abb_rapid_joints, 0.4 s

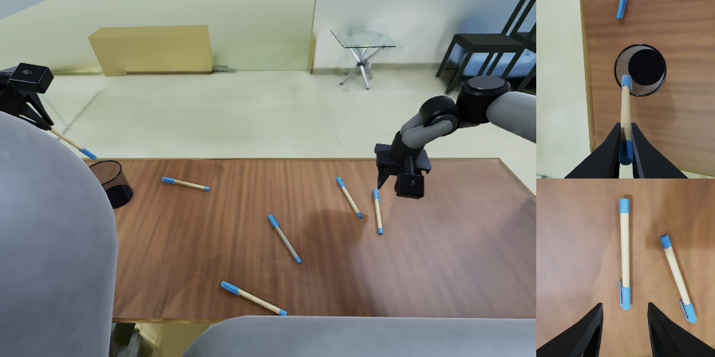R joints -47 53 -44 -93 -34 -55 -76, 486 -212 89, 0 1 -100, 18 98 0, 35. L joints -53 78 -38 -66 11 -29 -77, 499 502 242, 26 -26 -93, -96 -1 -26, 8. Torso joints 559. Base. Camera 66 61 538, 70 1 -72, 1 -100 0
T_ROB_R: MoveAbsJ [-46.9,52.9,-44.5,-93.1,-34.5,-55.1,-75.9], vmax, fine, tool0;
T_ROB_R: g_MoveTo 35.3;
T_ROB_L: MoveAbsJ [-52.6,77.9,-37.9,-65.9,11.1,-28.8,-77.2], vmax, fine, tool0;
T_ROB_L: g_MoveTo 8.1;
Set_torso [559.3];
Set_base [0.0,0.0,0.0];

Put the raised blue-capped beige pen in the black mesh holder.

T_ROB_R: MoveAbsJ [-44.2,50.7,-43.2,-91.1,-39.7,-55.9,-73.9], vmax, fine, tool0;
T_ROB_R: g_MoveTo 36.0;
T_ROB_L: MoveAbsJ [-50.7,77.4,-37.9,-65.9,9.6,-29.6,-74.8], vmax, fine, tool0;
T_ROB_L: g_MoveTo 0.0;
